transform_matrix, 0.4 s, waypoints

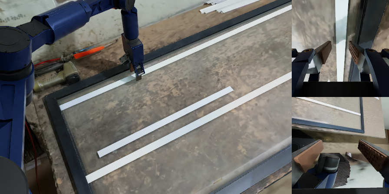R 237 -501 324, 55 7 -83, 51 -81 28, 75. L 583 346 30, 0 1 -100, 84 54 0, 42. Camera 9 241 754, 54 7 -84, 7 -100 -4
right matrix: 0.655 0.514 0.554 0.237 0.579 -0.813 0.070 -0.501 0.486 0.275 -0.830 0.324; gripper: 0.075
left matrix: -0.542 0.841 -0.001 0.583 0.841 0.542 0.006 0.346 0.006 0.003 -1.000 0.030; gripper: 0.042

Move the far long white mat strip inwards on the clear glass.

right matrix: 0.655 0.514 0.554 0.238 0.578 -0.813 0.070 -0.502 0.487 0.274 -0.829 0.325
left matrix: -0.543 0.840 -0.001 0.584 0.840 0.543 0.006 0.348 0.006 0.002 -1.000 0.027
